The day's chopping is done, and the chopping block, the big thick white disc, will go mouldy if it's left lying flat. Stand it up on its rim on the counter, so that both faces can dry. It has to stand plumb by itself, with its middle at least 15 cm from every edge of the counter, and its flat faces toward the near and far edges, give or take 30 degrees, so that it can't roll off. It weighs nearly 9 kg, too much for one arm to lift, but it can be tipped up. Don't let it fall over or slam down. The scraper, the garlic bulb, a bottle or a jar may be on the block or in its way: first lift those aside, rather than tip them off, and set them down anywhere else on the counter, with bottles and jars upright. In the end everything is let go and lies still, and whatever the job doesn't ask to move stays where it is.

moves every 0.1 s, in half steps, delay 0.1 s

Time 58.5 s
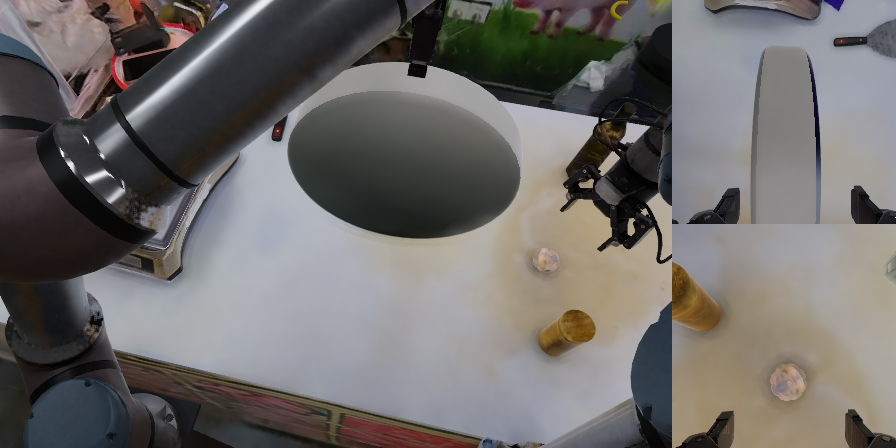C560 R617681355486599492450500586088 L533602379501600501522499597087

L500472500
L500488500
L500496500
hold
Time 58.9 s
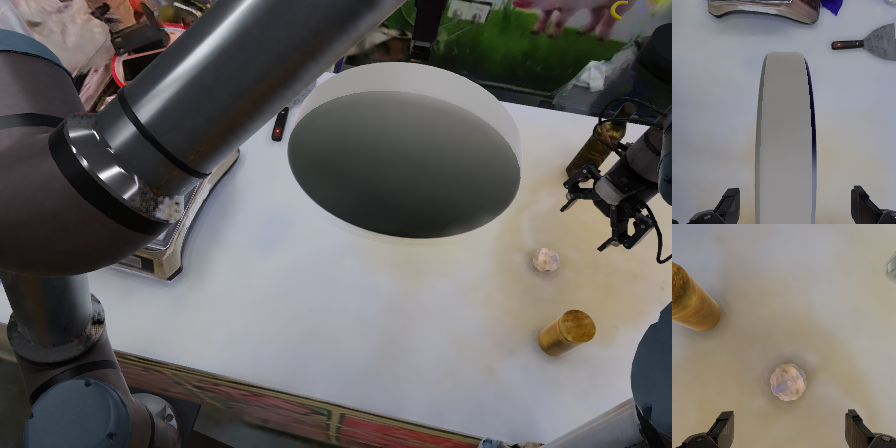C560 R617681355486599492450500586088 L533597379501600501522499597087

hold
hold
hold
hold
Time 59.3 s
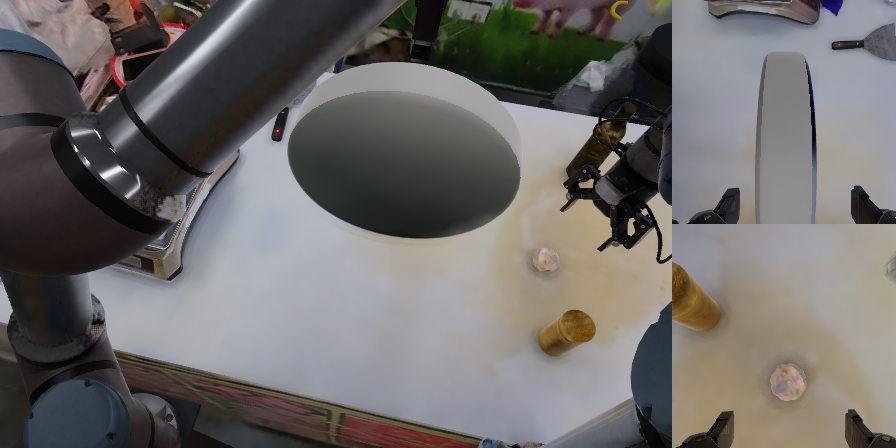C560 R617681355486599492450500586088 L533597379501600500522499597087

hold
hold
hold
hold
